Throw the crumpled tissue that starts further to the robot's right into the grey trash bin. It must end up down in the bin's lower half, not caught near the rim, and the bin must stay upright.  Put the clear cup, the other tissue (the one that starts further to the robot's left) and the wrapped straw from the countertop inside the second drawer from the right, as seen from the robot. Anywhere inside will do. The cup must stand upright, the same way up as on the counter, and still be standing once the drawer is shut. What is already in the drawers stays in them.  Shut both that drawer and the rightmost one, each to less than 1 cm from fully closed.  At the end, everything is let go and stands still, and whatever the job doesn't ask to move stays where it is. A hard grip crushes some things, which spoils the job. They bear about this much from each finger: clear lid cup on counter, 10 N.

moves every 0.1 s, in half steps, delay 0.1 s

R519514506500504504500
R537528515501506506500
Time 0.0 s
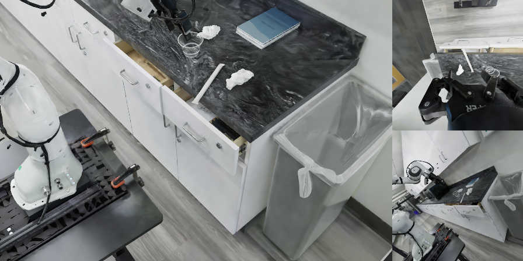C549 R488683504532595501442519579087e376603430

R577554532501514514500
R612572547504520520500
R644590560506524524500
R661602571506528528500
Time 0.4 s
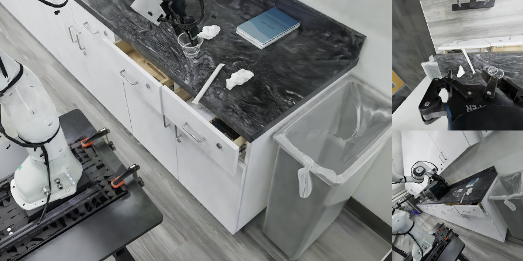C549 R497692507525597499445515583087e388603437

R669608576504528528500
R671608580504530528500
R667604580504528528500
R659598575505528530500
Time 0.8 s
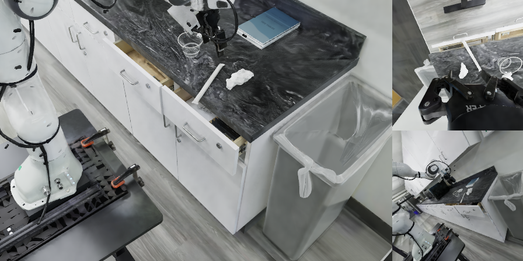C549 R518708515513599499455506589087e413608452

R638582567504524526500
R621566558502522524500
R582538543501516516500
R551514532501510510500
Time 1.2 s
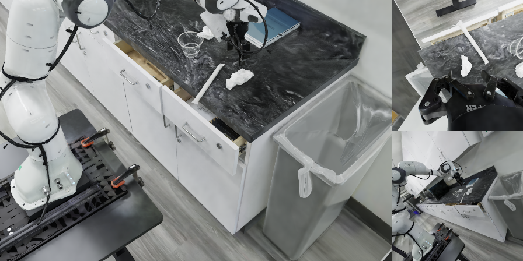C549 R535721522502600500463501593087e433619462

R526496520503506506500
R511484513502506504500
R503482508502506504500
R501486506500504504500
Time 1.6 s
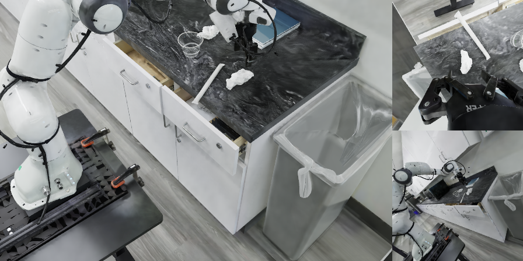C549 R538721524501600500465500594087e438624464

R500492504
hold
R502504502
R502506502
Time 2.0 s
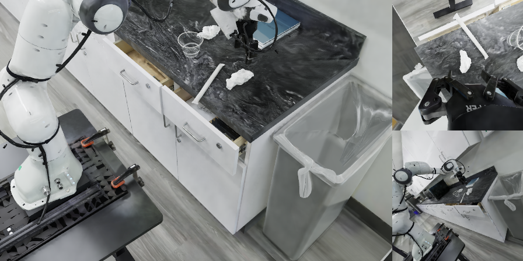C549 R538720525500600500466500594087e438624464

hold
hold
hold
R498496500
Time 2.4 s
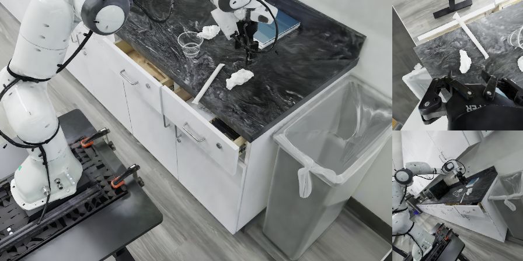C549 R539721525499600500466500594087e439626465

R498496498
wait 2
R499520506500502500500
R497542512
R498568518500504500500
R500586524
R504592522
R505592516
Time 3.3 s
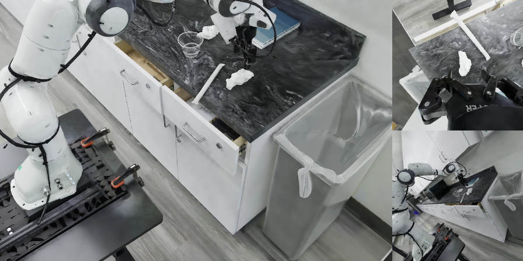C549 R538730527498600499468500595087e441628467

R505586510
R504582506
R504574504
R502570504
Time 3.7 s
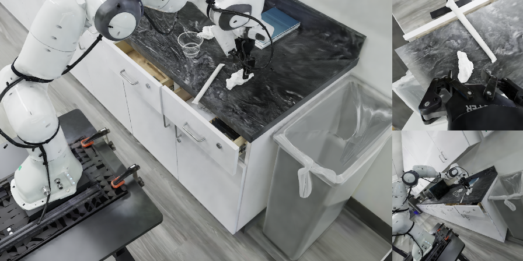C549 R538742528497600499468500595087e444633469

R502548502
R502530502
R502514502501500494500
R502504502501500494500
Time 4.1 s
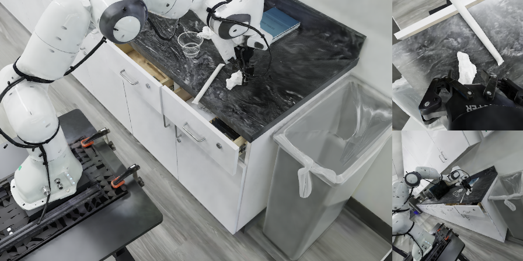C549 R538748528497600499468500595087e446635470

hold
hold
hold
R496502496
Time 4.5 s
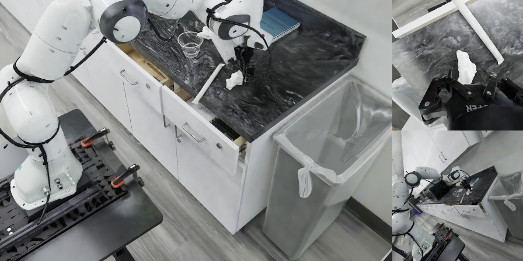C549 R539748529499600500468499595087e446635470

R496498496
R497496494
R499492494
R499492494
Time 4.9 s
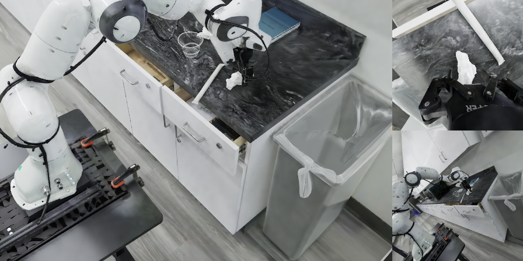C549 R539748529499600501468499595087e446635470

R500496496
R500498496
hold
hold
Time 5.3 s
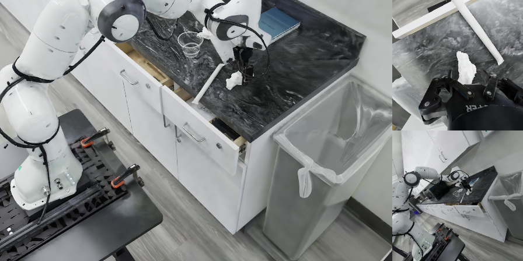C549 R538748528500600500468500595087e445634470

hold
hold
hold
R500502502500502500460
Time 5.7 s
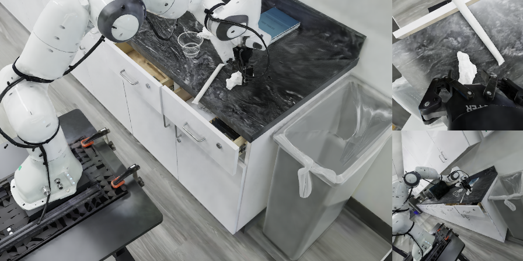C549 R538748528500600500468500595087e445634470

R500502502500502500460
R500502502500500500460
R502502500500500500460
R502502500500500500460
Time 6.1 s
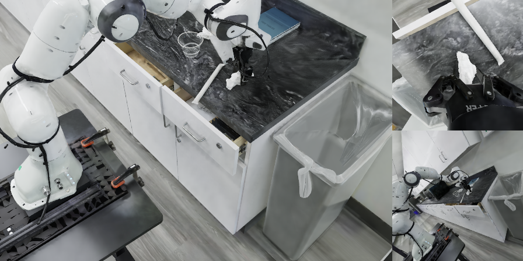C549 R538748528500600500468500595056e445634470

R502502500500500500460
R498474498500500500460
R496448494500500500460
R508402481502500498460
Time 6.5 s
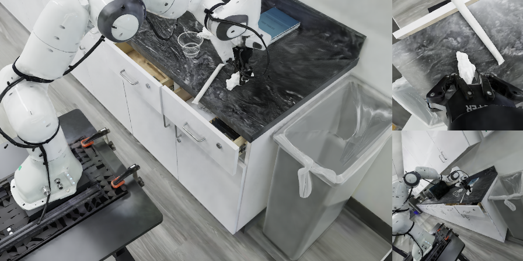C549 R539747528501600500469500595048e444633469

R517362466503502494490
R563378440507504483490
R601410419510506475490
R634460402511506469490
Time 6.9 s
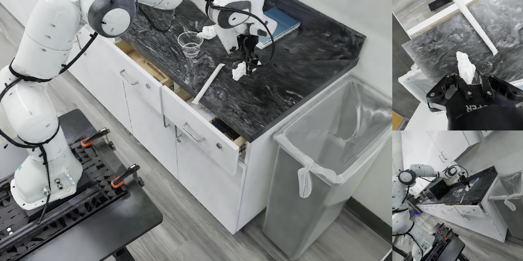C549 R547729523509600503472500596048e442628465

R654500401513504465490
R662520404513502463490
R669528413513502461490
R672536417513502461490
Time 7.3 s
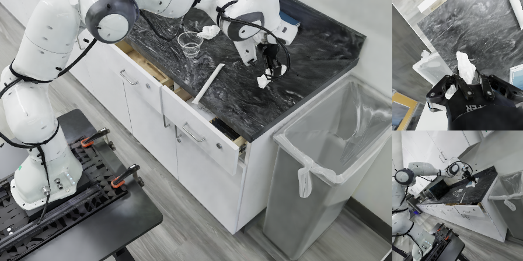C549 R569727506528596507478499597048e446630460

R676540421513502461490
R674560423511500463490
R672580423511500465490
R656606428507498469490
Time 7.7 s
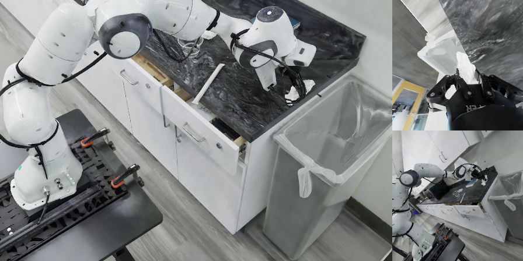C549 R591733492546588509481500598048e455640456

R645626433506498473490
R622622447506496477490
R607608459506496479490
R580568477507496485490
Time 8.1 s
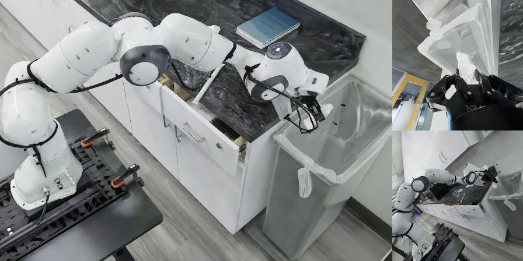C549 R606751482555583509481502598048e464657454

R557532489505498490490
R542506498505498492490
R530494503505496494490
R522494502506496496490
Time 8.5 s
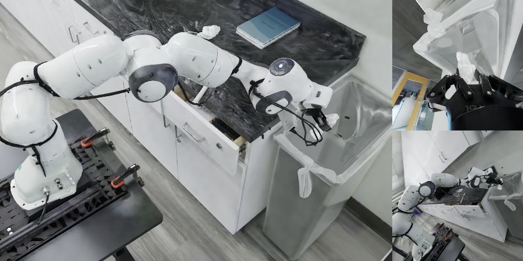C549 R611755481558581509481502598048e467667453

R518500500504496498490
R514504497
R512506495
R506504496
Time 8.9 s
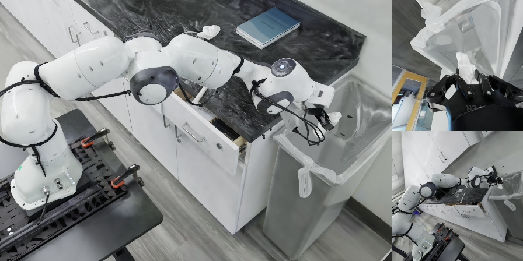C549 R613755481559580511480501598048e468669452

hold
hold
R496496502
R496498502
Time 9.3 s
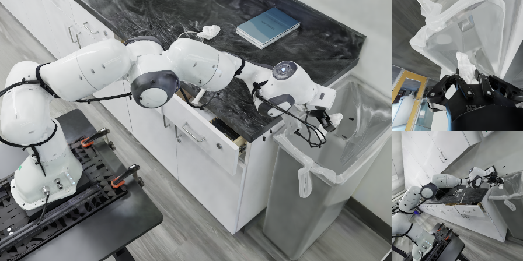C549 R614755481559580512479500598048e468670452

R494500501
R496500500
R496500500
R496498500
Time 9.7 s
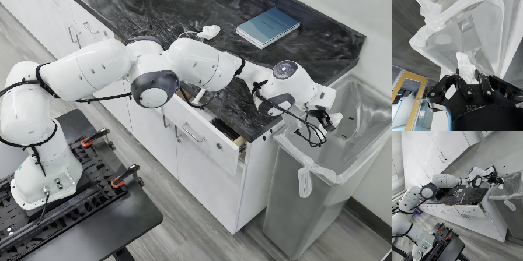C549 R613756481559580512479500598048e468670452

hold
hold
R496498500500502500539
R496498500500502500539
R498498500500502500539
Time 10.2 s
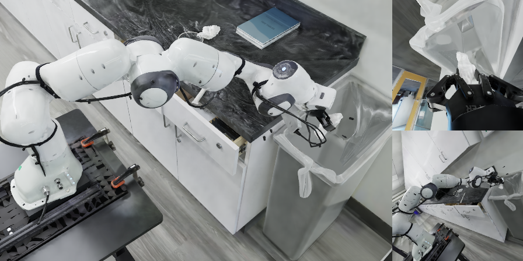C549 R613756481559580512479500598055e468670452

R498498498500502500532
R498498496500502500523
R498498496500502500515
R498500496500502500506
